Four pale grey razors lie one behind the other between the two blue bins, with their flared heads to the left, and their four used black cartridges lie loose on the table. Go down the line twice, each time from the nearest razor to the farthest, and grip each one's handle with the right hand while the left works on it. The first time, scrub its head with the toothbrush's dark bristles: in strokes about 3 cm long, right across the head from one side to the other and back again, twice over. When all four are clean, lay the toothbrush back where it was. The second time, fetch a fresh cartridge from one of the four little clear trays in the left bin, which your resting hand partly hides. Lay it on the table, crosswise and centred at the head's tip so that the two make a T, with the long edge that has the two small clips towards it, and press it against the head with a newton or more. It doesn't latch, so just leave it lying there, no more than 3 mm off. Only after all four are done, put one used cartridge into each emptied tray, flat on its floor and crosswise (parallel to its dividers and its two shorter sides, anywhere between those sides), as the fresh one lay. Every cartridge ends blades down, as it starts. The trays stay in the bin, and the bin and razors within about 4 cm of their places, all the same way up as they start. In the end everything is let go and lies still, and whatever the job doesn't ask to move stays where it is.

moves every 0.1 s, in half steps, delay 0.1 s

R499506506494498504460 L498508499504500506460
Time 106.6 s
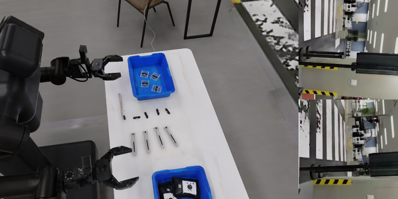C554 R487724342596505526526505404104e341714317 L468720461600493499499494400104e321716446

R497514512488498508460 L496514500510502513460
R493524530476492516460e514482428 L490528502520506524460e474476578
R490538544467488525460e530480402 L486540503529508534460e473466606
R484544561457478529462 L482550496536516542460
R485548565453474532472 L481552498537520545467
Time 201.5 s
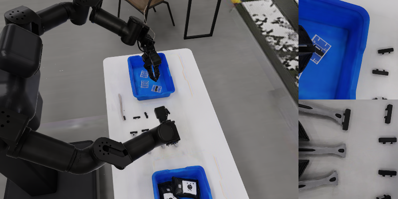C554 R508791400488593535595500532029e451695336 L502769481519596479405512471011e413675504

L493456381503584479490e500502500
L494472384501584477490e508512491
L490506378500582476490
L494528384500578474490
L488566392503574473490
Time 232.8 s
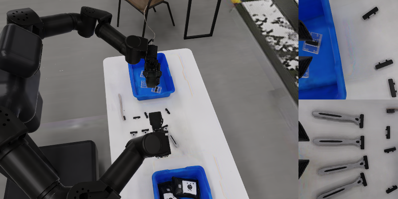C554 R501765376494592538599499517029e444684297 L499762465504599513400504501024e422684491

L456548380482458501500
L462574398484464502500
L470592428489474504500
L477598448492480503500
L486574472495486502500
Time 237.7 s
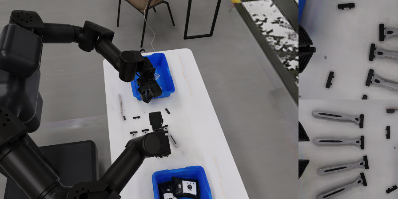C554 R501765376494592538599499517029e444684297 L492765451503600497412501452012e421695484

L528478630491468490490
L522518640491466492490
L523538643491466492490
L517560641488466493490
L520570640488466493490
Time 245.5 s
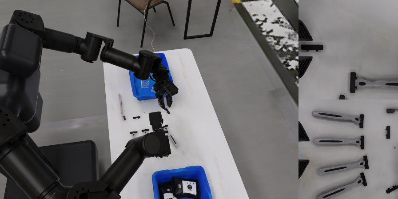C554 R501765376494592538599499517029e444684297 L518785444518596478413505451024e428699466

L508526492
L508532497
L503528503
L498520504
L499512506
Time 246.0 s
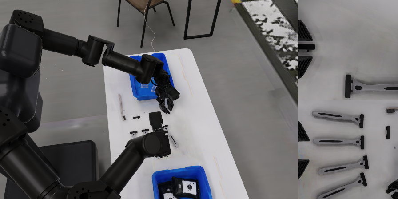C554 R501765376494592538599499517029e444684297 L520790443518596479414505450024e430698461

L498510504
L499506502
hold
hold
hold
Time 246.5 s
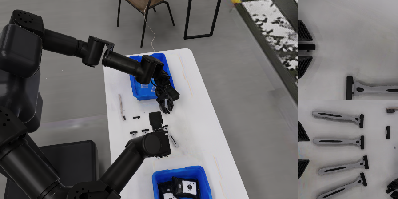C554 R501765376494592538599499517029e444684297 L520791443518596479414505450025e430698460

hold
hold
hold
hold
L499502502
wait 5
L499500502500500500476
L499500502500500500476
L498502504500500500483
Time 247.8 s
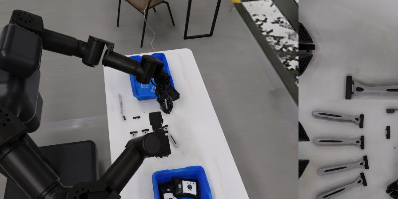C554 R501765376494592538599499517029e444684297 L520791443518596479414505450015e430698459

L498502504500500500490
L498502504500500500490
L498502504500498500490
L498502504
L498502504
L497496503
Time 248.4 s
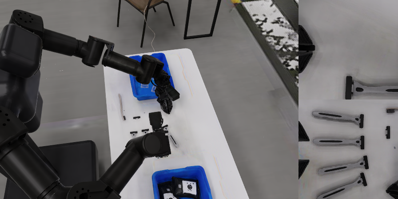C554 R501765376494592538599499517029e444684297 L520791443519596479414505450012e430698461

L497490503
L498466504
L499444506498498499490
L496412518496494498490
L490392522495492498490
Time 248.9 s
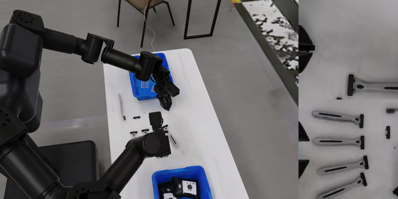C554 R501765376494592538599499517029e444684297 L518782446518596478416504447012e427698469

L487388540492488499490
L478398551489482500490
L469430580488474501490
L460460592488470503490
L448504608492464509490
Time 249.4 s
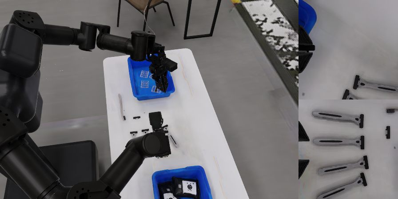C554 R501765376494592538599499517029e444684297 L510762463521594474428497431012e420696485

L447526612493462512490
L446546614499462517490
L446552618506460520490
L447554616513460521490
L445554620519460521490
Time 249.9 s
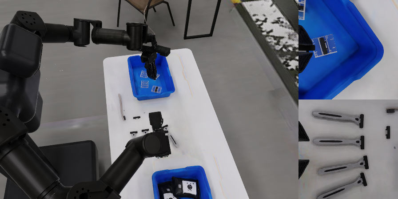C554 R501765376494592538599499517029e444684297 L498771489516597481453490412012e413697492

L452548605520464520490
L462540586519470517490
L475526557512480512490
L483516538509486508490
L495504517505494502490
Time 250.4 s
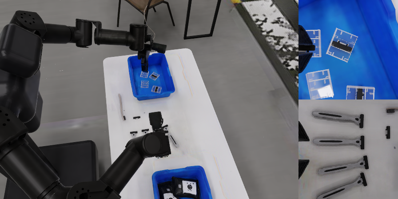C554 R501765376494592538599499517029e444684297 L488781511504600498478499402012e416697489

hold
hold
hold
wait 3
L502506501
L502514501
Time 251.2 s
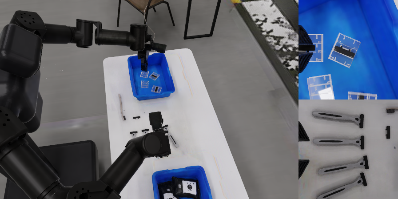C554 R501765376494592538599499517029e444684297 L488782512504600500480501402012e417697488

L501522498
L501528498
L499526497
L500522496
L504514495
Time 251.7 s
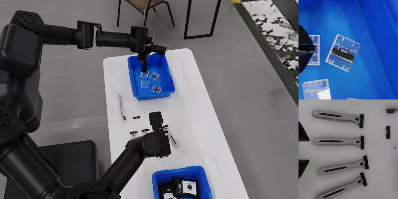C554 R501765376494592538599499517029e444684297 L488787513504600500480501402012e418697486

L508510492
L511502494
L509502495
L505500498
L502500496
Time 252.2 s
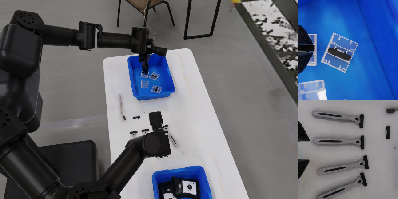C554 R501765376494592538599499517029e444684297 L489788513504600500480501402012e420697484

L502500496
L502500496
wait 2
L501502498499500502515
L501502498499500502515
L502500496500500500512
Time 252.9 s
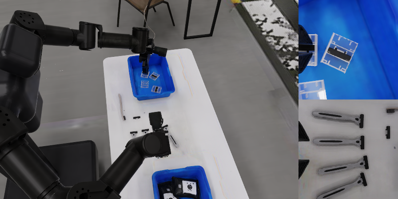C554 R501765376494592538599499517029e444684297 L489789513503600500480501402016e421696484

L502498496500500500505
hold
hold
hold
L500492500
L499484497498500499500
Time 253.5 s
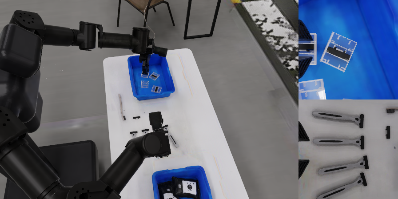C554 R501765376494592538599499517029e444684297 L489788512503600500480500402025e420696484

L500464480488498493500
L495452463477494488500
L493438431463492479500
L489428406452490475500
L487432405456490476500
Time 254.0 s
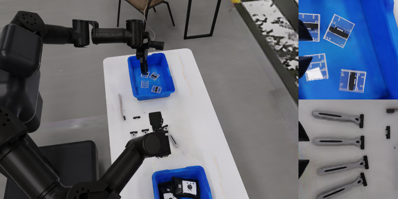C554 R501765376494592538599499517029e444684297 L487775498516595475485477404025e409700492

L489440415460490481500
L492454429471492487500
L495468447477500488500
L497484472488500493500
L498496490
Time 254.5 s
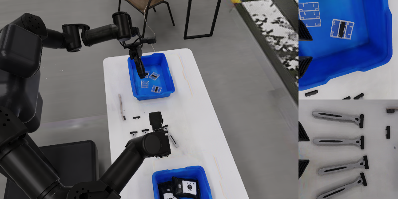C554 R501765376494592538599499517029e444684297 L485765483528584454485456411025e399707494

hold
hold
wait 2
Le497480523
Le492460544
L502496516e492446553
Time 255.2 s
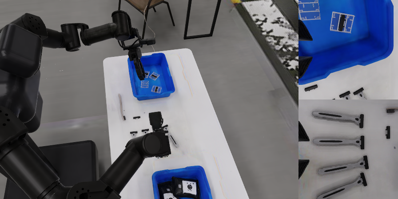C554 R501765376494592538599499517029e444684297 L485765481528583452484455412025e397704497

L503498514e494442550
L499502513e496440544
L499504513e498438540
L499504513e502434536
L499504513
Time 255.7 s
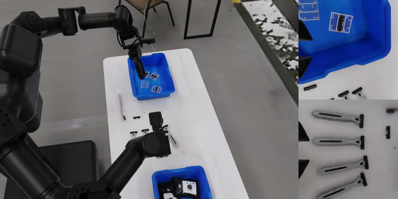C554 R501765376494592538599499517029e444684297 L486764481529583452484455412025e395692507

L498504514
L501502507
L502500505
L502500505
L502498505
L502498505
L502498505
L500500504
L500500504
L500500504
L500500504
L500500504
hold
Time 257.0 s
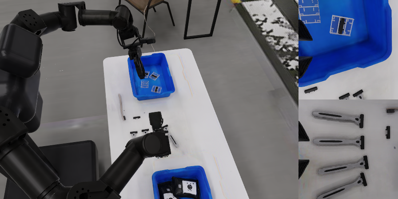C554 R501765376494592538599499517029e444684297 L485765482528584453485456412025e395688510

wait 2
L499496493501498498500
L498492484502498496500
L495482461501494492500
L493476442504488486500
L484478421507486488500
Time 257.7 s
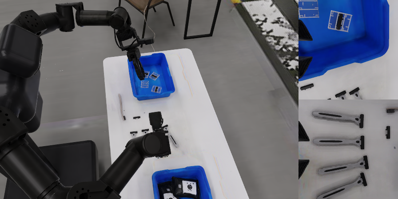C554 R501765376494592538599499517029e444684297 L485763477534583456487458410025e392690510

L481480404510486491500
L482488396513486501500
L480496395515488511500e518534473
L483512403519490521500e555534459
L485524410522492529500
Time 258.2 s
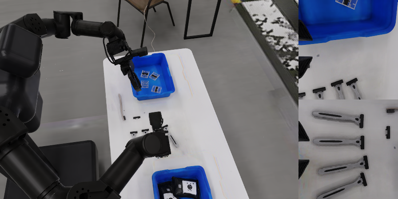C554 R501765376494592538599499517029e444684297 L480761454535591476504473404025e390699504

L488552414522492536500
L490578423524492539500
L489590436523492538500
L492588448519494532500e576498431
L495566472513494521500e556484461
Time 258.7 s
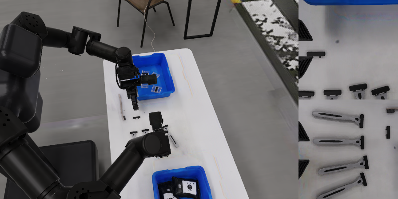C554 R501765376494592538599499517029e444684297 L476780435505600496516495401025e408707487

L501542487510498511500
L502518495505500504500
L502504495
L504498500
L504498500
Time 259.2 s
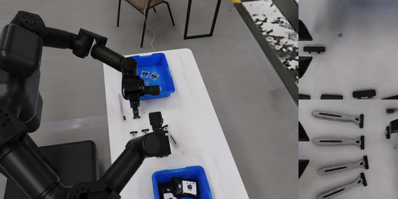C554 R501765376494592538599499517029e444684297 L476785434500600500517500402025e414705481

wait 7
L503508499
L503516497
L503524497
L503530497e515488496
L500526500e514486502
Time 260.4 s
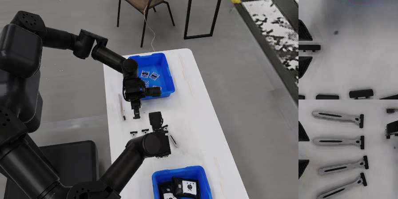C554 R501765376494592538599499517029e444684297 L477789432500600500517500401025e415705480

L501516507
L501512507
L501508503
L500504500
hold
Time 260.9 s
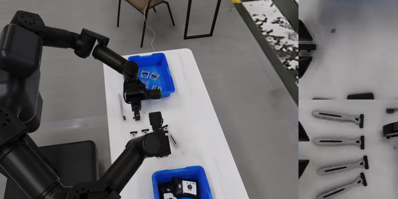C554 R501765376494592538599499517029e444684297 L477792433500600500517500401025e417704480

hold
hold
L498502499500500500475
L498502499500500500475
L498502504502500501483
L498502504502500501490
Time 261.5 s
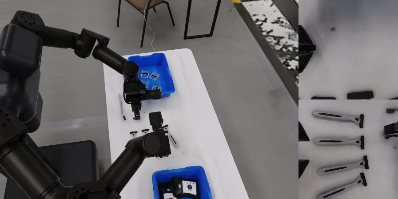C554 R501765376494592538599499517029e444684297 L477792432500600500517500401012e417704480

L498502504502500501490
L497502503500500500490
L497502503
L497502503
L497496503
L497490503
L500466509
L505446513500502496490
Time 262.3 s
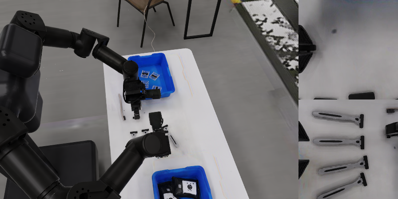C554 R501765376494592538599499517029e444684297 L477791433500600500517500401012e416703482

L513416530499504488490
L512396538497506486490e485444574
L518392563498506480490e478430586
L520398579498510475490
L518428599499512478490
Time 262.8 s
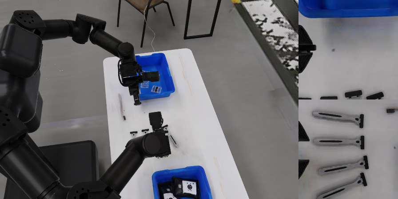C554 R501765376494592538599499517029e444684297 L479767447513599498511497401012e411692497

L525448613499514478490
L523488622503514484490
L522516623503512488490
L518552615503510497490
L514572613505508504490
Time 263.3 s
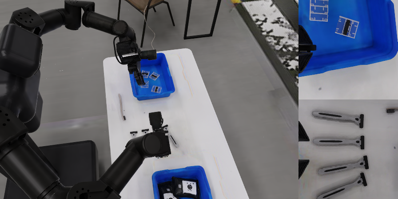C554 R501765376494592538599499517029e444684297 L485765473526597496498497400012e403684508

L509576589506508507490
L509570574506506507490
L506550546502504505490
L504532530
L505512513
